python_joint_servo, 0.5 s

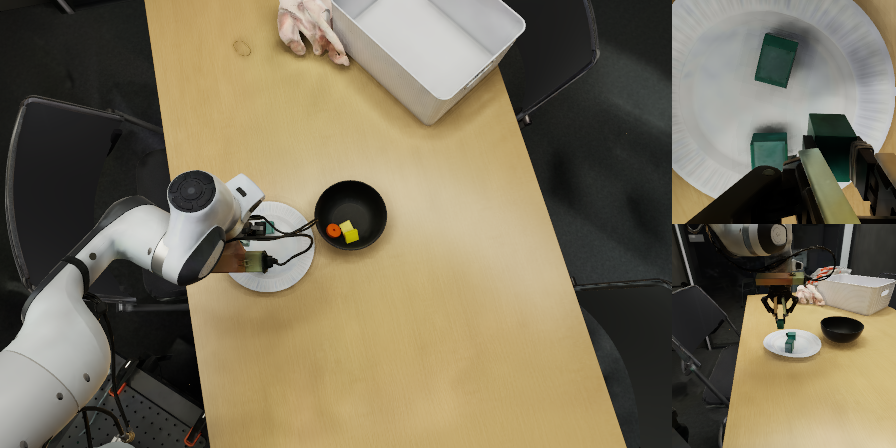R joints -4 17 8 -111 -4 129 -27, 611 37 108, 0 0 -100, -54 84 0, 24. Camera 569 -243 1078, 18 12 -98, 54 -84 0
arm.servo_j([-0.067, 0.301, 0.139, -1.942, -0.077, 2.251, -0.472])
arm.gripper.move(0.024)

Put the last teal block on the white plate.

arm.servo_j([-0.058, 0.367, 0.135, -1.988, -0.107, 2.368, -0.442])
arm.gripper.move(0.000)
